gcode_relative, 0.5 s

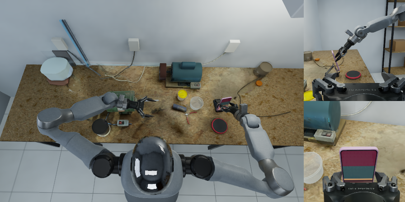R 457 -542 147, 69 13 -71, 19 -98 0, 76. L 350 -17 301, -10 -98 -17, -99 10 0, 101. Camera -26 3 1336, 38 0 -92, 2 -100 0

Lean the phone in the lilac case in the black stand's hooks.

T1 G91 G1 X11.2 Y2.5 Z-0.2 A0.0 B0.0 C0.0 S63.6
T2 G91 G1 X0.0 Y0.0 Z0.0 A0.0 B0.0 C0.0 S101.8
